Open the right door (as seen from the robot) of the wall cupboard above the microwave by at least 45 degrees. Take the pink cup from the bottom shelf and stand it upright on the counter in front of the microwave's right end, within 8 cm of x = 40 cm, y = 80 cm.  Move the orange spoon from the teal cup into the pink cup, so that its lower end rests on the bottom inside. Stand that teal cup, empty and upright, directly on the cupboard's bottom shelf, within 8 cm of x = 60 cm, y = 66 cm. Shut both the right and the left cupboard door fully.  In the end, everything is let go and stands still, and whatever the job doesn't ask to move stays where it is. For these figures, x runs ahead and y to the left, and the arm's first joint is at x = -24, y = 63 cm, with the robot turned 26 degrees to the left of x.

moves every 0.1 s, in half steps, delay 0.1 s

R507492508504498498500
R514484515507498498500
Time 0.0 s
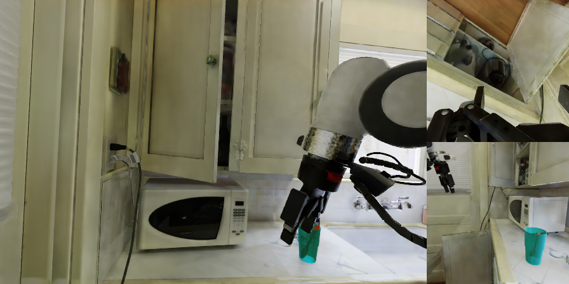C500 R545548354478596516429495430084e651490266

R533460540516494492500
R551434561525492487500
R575404590536488482500
R591384604543486477500
R604372611545484474494
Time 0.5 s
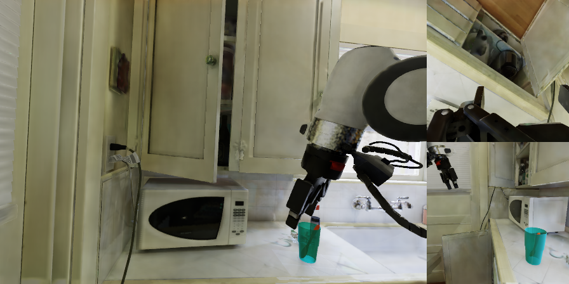C500 R551541364482594528432509427084e651491264

R608368612546484472494
R608368612546484472493
R608370612547484471500
R604370614547482471500
R600370616549482472500
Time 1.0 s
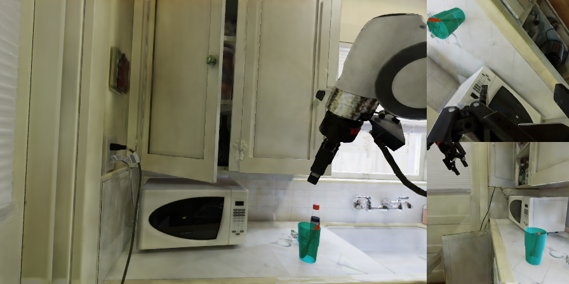C500 R570518385492583555443541429075e650492260

R600370616549482472500
R600370616549484472500
R600370616549484472494
R600370616547484471494
R598372619547484471493
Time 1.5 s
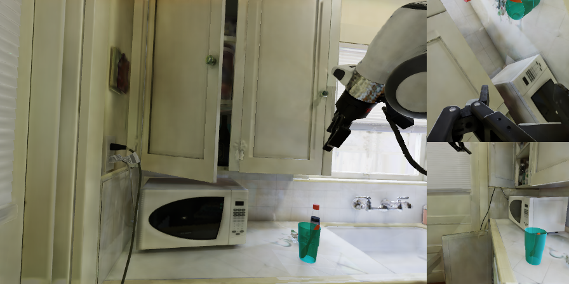C500 R588494406497563578459570442072e649492260

R598372622547484471500
R597372624549484469500
R596370625549484469500
R596370625549486469500
R595368627549486469500
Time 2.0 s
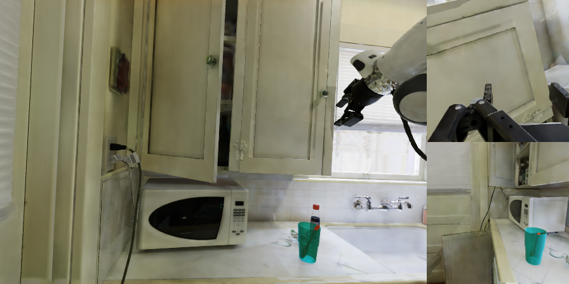C500 R606472427495535593477591465067e649489265

R590372623546488469494
R584376621545488471494
R565390607539488475494
R552402594533490477500
R531424571524492481500
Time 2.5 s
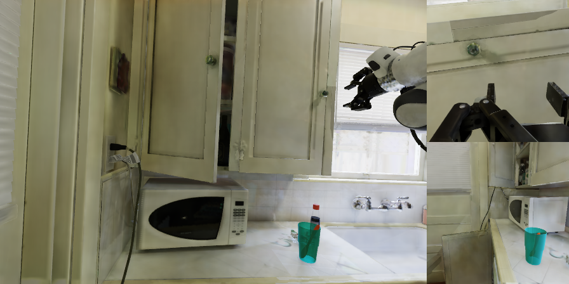C500 R623452446491509599493599490061e649483279

R520438553518496486500
R509456532512498491500
R506468519508498493500
R502478511506500495500
R501482508
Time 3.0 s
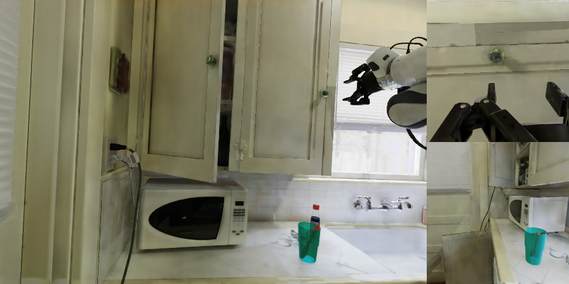C500 R627445453488502599499600498060e650482288

R502486507
R504488508
R505490506
R504494505
R502496504
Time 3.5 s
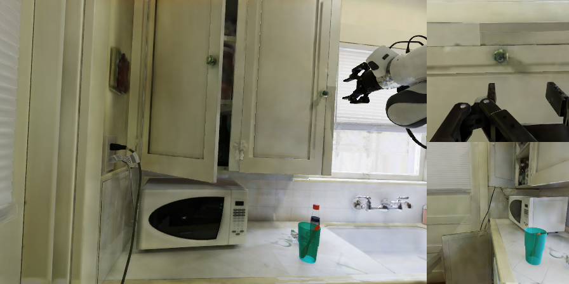C500 R627443454488500599500600500060e650481289

hold
hold
hold
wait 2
R498500509
R500496520
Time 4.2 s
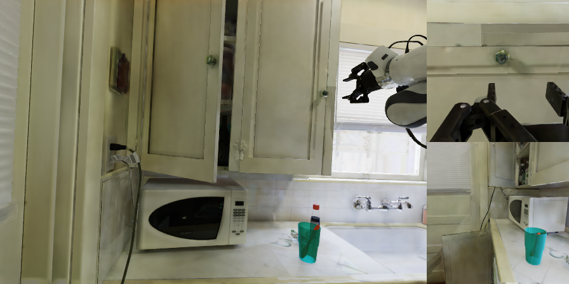C500 R627443454489500599500600500060e650481291

R499490552
R497484580
R493480608
R490474623
R489472617
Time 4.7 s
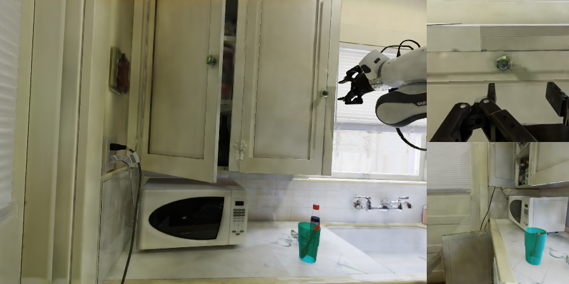C500 R627442465487500599500600500060e650481300

R490472603
R494474588
R499478577
R503484560
R505488546
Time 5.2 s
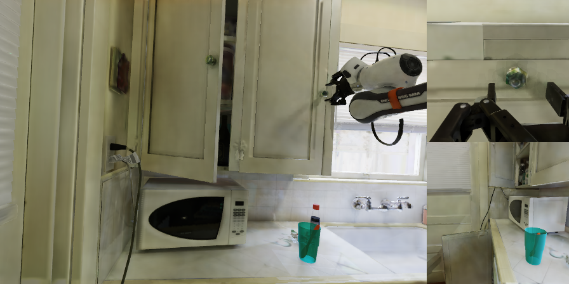C500 R624439484487499599501600501060e645481318

R508492529
R511496516
R514500508495502504460
R514504505495502504460
R514508505495502504460
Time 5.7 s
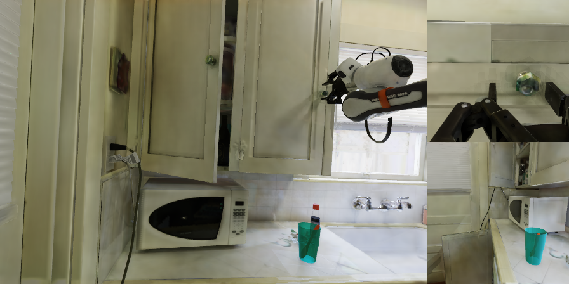C500 R623437487487498599502600503053e643481323

R511512506495502504460
R509504502498500503460
R508496499498500503468
R509494494500500503471
R508494493500500503471
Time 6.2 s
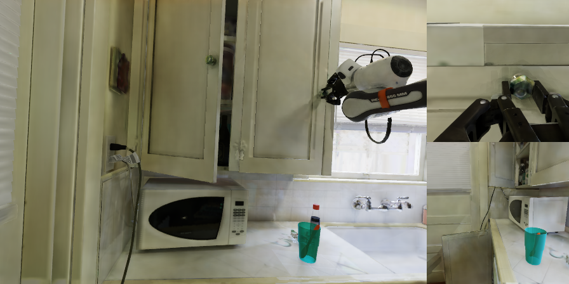C500 R624439487488500599501600500029e643481322

R508494493500500503471
R508494493
R508494493
R508494493
R508494493
R509494482
R510494467500502503490
R510494434
R508494436
R506494412500504503490
R501494386500506503490
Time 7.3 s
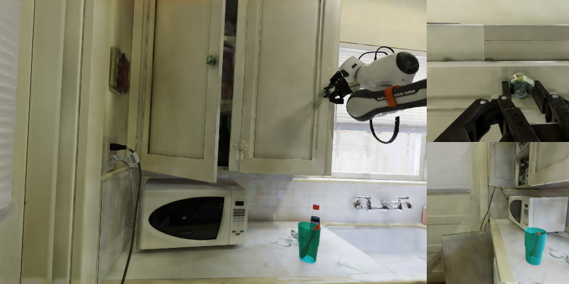C500 R624439481489501599501600499029e643480316

R494494355502506501490
R483494337503506502490
R474494325
R462494318502504501490
R452494315502504501490
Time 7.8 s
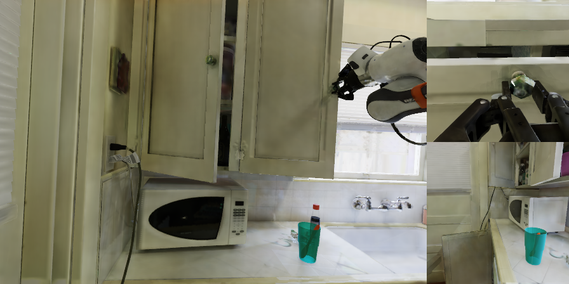C500 R622440461494501600500600499029e641478296

R439494316503504500490
R428494317504504498490
R417494324504506498490
R408494330504506498490
R399492338507506498490
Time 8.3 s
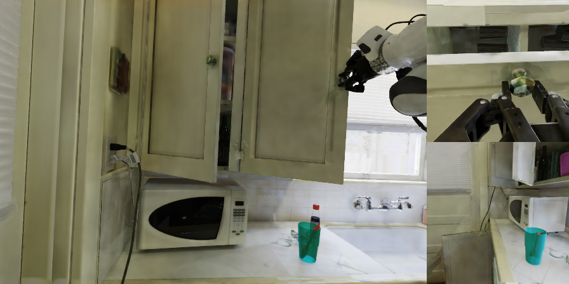C500 R612440435498503600499600497029e640483272

R390492347507506498490
R385492357508508496490
R377492367506508495490
R373492379506508495490
R371492389506508495490
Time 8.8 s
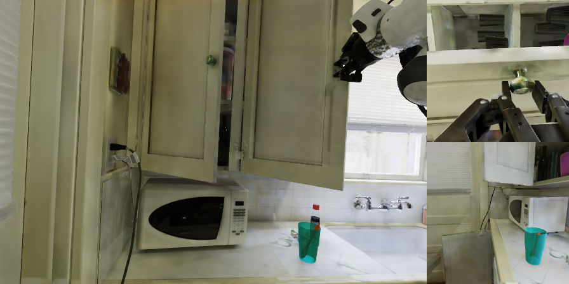C500 R593440410501503600498600497029e637491256

R366492401506508495490
R365492413506510495490
R366492426505512496490
R366492436505514496490
R367492447505516496490
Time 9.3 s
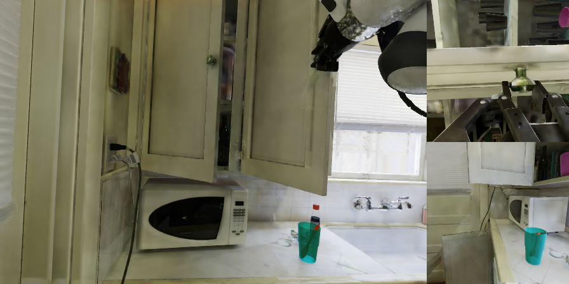C500 R567440394503502600499600498029e631494250

R364492455505516496490
R374492465505514496490
R382492473502512497490
R409492481502510497490
R432492486502508497490
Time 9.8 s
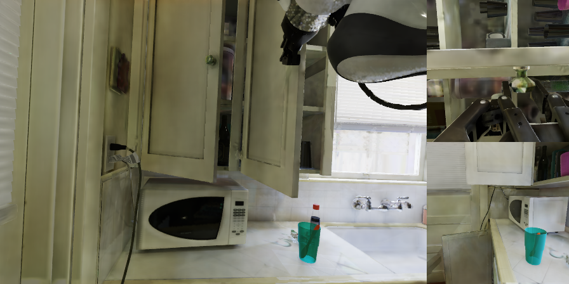C500 R544440387508501600499600499029e620491252

R459492491502506497490
R476492492504506498490
R486494495504506498525
R489494494505506496525
R489494494505506496525
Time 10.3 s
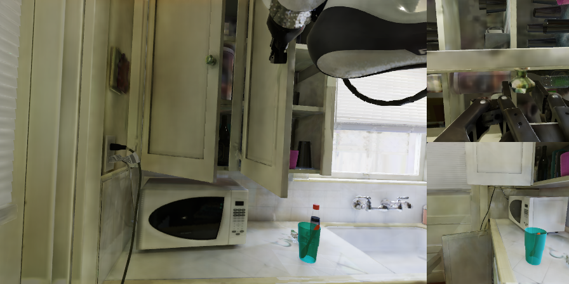C500 R538439386509502600499600498032e616490254

R492498497504506495519
R499508504501506496511
R503512510500506497500
R506510509
R504508505
